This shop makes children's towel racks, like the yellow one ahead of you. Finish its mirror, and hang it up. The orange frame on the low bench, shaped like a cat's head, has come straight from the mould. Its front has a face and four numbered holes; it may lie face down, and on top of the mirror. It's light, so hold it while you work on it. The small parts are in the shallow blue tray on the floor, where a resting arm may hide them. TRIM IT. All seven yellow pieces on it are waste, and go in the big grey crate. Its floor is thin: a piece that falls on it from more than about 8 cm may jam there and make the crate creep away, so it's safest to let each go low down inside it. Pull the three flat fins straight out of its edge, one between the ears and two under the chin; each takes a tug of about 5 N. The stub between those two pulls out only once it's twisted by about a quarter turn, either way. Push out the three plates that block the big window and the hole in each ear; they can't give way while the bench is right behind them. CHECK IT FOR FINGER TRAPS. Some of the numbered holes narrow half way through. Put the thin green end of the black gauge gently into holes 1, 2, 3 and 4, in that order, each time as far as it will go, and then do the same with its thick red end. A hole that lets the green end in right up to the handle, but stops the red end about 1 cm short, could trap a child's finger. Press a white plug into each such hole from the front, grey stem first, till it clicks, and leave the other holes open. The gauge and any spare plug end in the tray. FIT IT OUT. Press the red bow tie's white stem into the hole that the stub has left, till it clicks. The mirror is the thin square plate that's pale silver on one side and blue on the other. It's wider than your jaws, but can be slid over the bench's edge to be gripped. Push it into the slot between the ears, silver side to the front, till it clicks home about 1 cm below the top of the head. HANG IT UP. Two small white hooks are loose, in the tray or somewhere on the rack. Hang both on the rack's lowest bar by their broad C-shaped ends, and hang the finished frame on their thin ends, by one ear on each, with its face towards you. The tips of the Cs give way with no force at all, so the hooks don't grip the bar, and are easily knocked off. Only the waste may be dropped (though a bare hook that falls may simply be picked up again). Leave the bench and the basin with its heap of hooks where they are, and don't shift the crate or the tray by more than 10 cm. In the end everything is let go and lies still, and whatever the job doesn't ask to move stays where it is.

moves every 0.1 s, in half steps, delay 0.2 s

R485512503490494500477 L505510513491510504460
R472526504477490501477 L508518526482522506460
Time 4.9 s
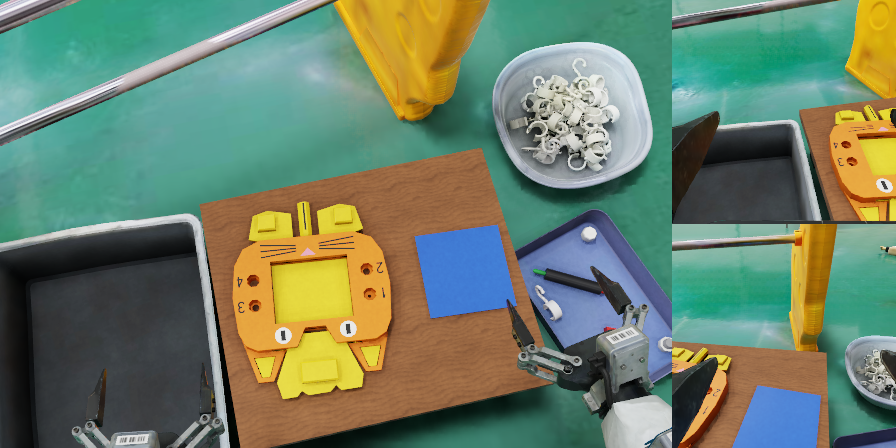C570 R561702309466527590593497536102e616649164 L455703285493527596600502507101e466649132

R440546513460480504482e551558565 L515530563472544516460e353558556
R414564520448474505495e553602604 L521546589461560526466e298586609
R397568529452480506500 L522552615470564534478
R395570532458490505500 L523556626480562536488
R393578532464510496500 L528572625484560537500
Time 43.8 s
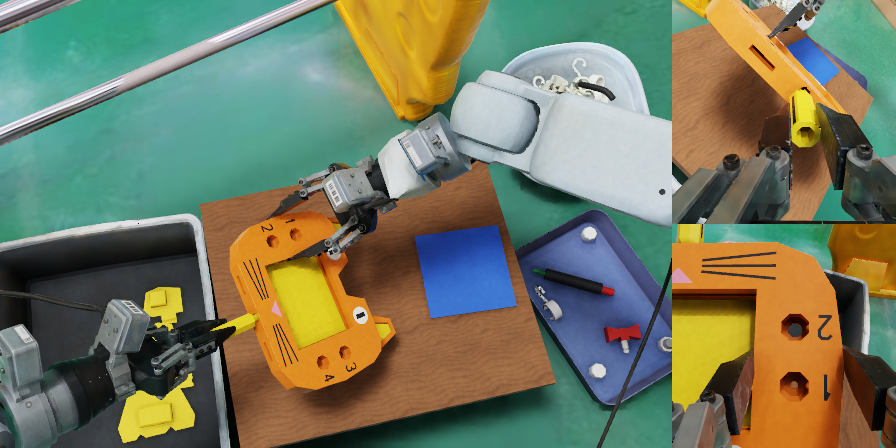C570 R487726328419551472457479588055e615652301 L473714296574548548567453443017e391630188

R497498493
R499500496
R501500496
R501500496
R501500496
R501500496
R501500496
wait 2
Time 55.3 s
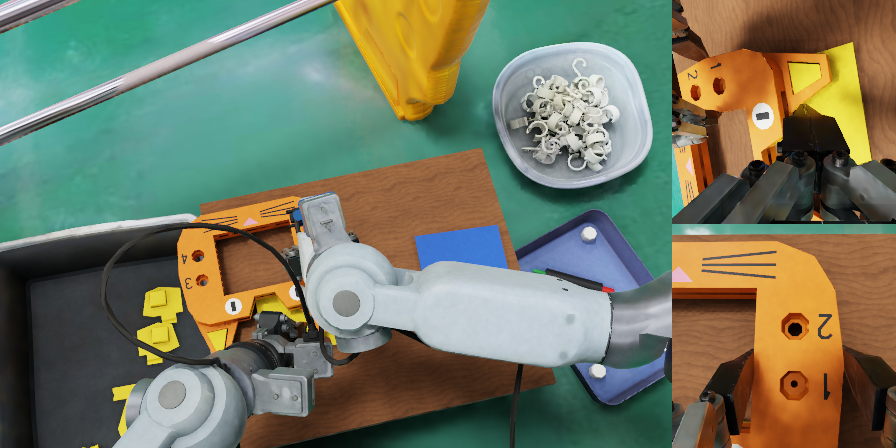C570 R494751335484587546596502529055e595681285 L494744304530582548505549413000e418679195

R493502503e493490515 Le510506490
Re499490514 Le510506490
hold
R503500503
hold
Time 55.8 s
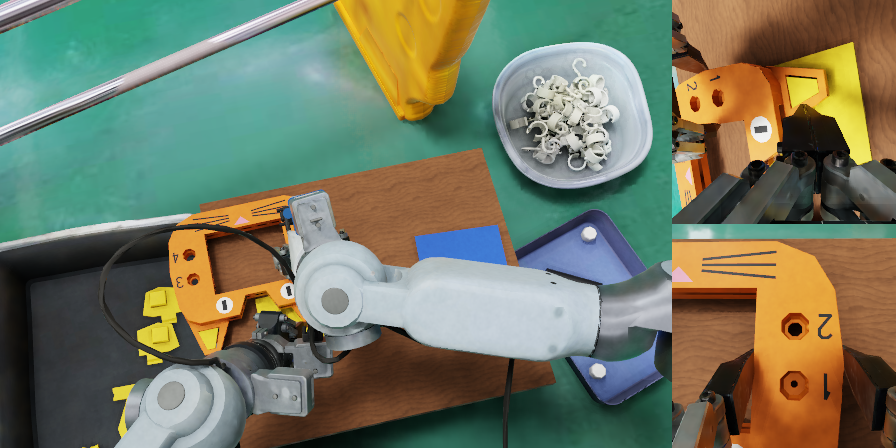C570 R492751335484587546596502529055e593680286 L494744304530582548505549413000e419680194

hold
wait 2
L503506503
L505514505
L508530512
L510540521500500498500
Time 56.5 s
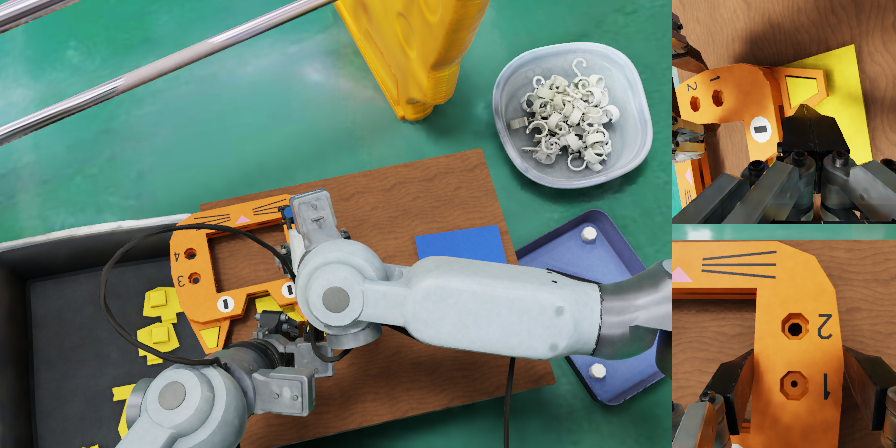C570 R492751335484587546596502529055e593680287 L495745304531582548505549413000e421681194

Re501490513 L510540521e532524505
Re501488515 L506538518e530522505
L505528513
L502522511
L502516509
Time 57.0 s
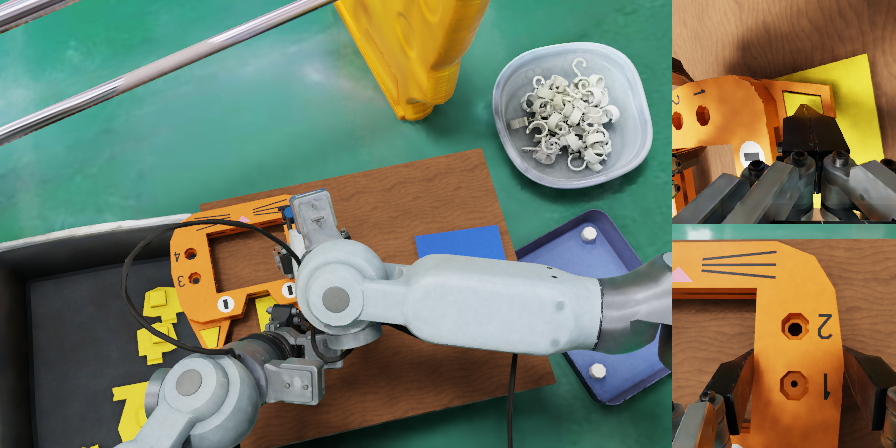C570 R492751336484587546596502529055e594679288 L497753309532582548505549413000e426685196

L502516509
L503512507
L501508504
L500504502
Re500492508
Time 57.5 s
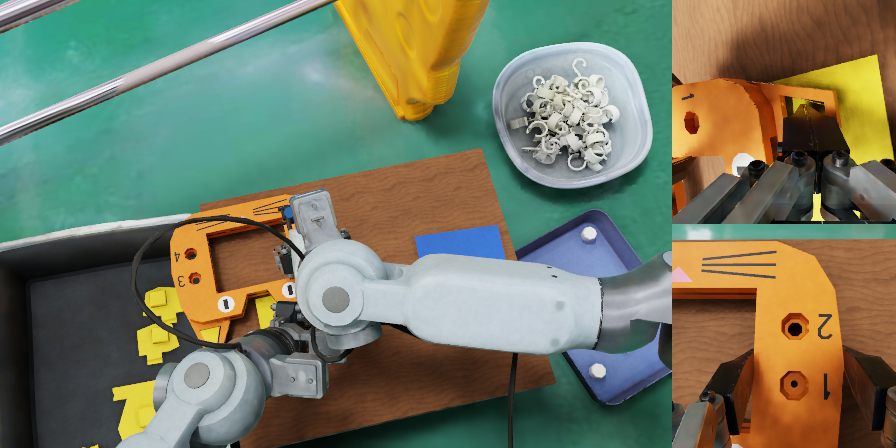C570 R492751335484587546596502529055e594678289 L498756310532581549506550413000e427686197

Re500492510 L495494497
L492484490
L484464480e489488477
L478450471e483482467
L474454478493498496500
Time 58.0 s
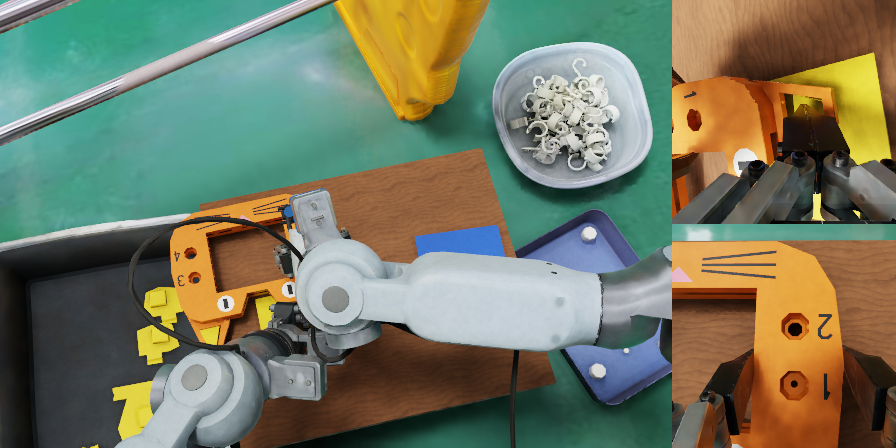C570 R492751336484587546596502529055e594678290 L497753308532582548505549413000e426685196

L475468484485496495500
R512502503 L469480501479492493500
R525502506 L470488508475492490500
R551500511e547484502 L468494513477492491500
R563500512 L469496512477492493500e507512532
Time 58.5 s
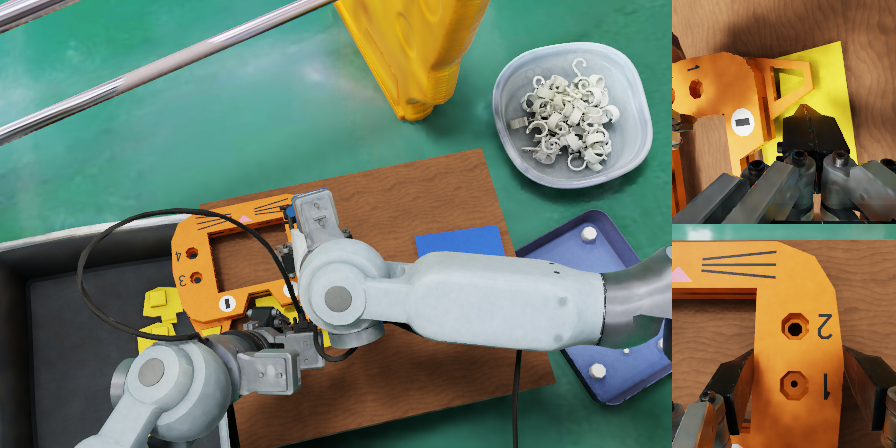C570 R495751336484587547596502529055e597677290 L492746303536586536510535407000e423683196

R555498512 L477498509483494494500e509510525
R543498508 L481496512487494495500
R538498504 L483500504487494495500
R539500507 L484498507489494495500
R532500503 L487500505491496496500
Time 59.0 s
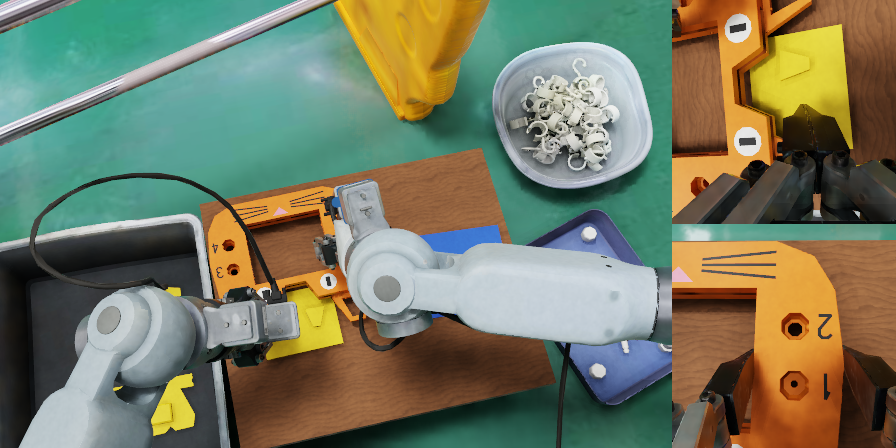C570 R508751339484587547596502529055e607673289 L487745304539589524516519403000e423684203

R522500501 L489500506492496498500e483488521
R512500501 L491500504e480486516
R510500500 L489500504492498498500
R512500501 L490500500489496495500
R516500501 L483500504488496497500
